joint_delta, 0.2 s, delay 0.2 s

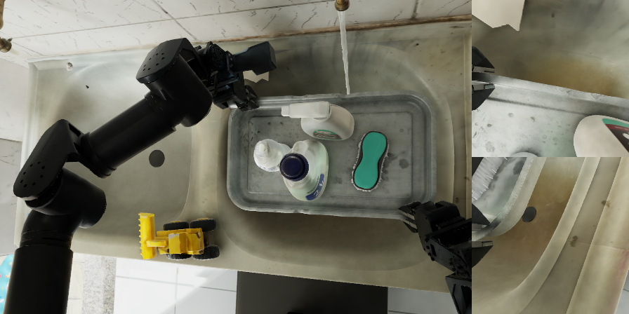R joints 37 -44 -15 -128 -152 6 -72, 275 -284 255, 19 41 -89, -92 -25 -31, 11. L joints -71 15 -85 -66 19 59 -64, 508 47 255, -14 -23 -96, -97 -18 18, 12. Camera 307 -202 1077, 9 32 -94, 4 -95 -32

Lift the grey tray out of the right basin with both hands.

R510482482476480482502489 L484505502487503513491488
